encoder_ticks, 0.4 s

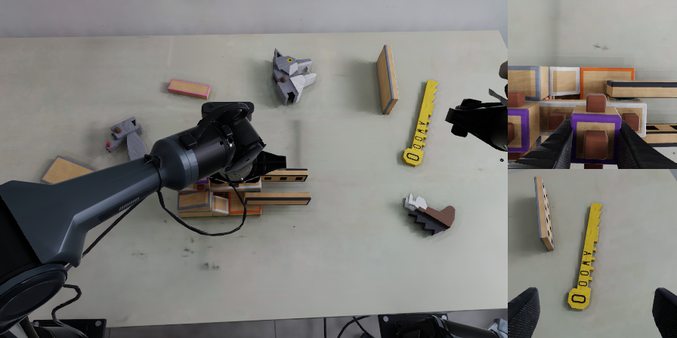R joints -14 70 -48 -2 30 2, 326 -390 233, 67 -18 -72, -26 -96 -1, 80. L joints -51 111 -82 12 58 -57, 287 14 124, 26 0 -97, 1 -100 0, 31. Camera 4 0 717, 44 -3 -90, -2 -100 2
1888,2847,1498,2030,2387,2072,80,1473,3309,1120,2180,2710,1401,31

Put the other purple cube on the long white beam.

1888,2847,1498,2030,2387,2072,82,1470,3315,1124,2186,2708,1387,0
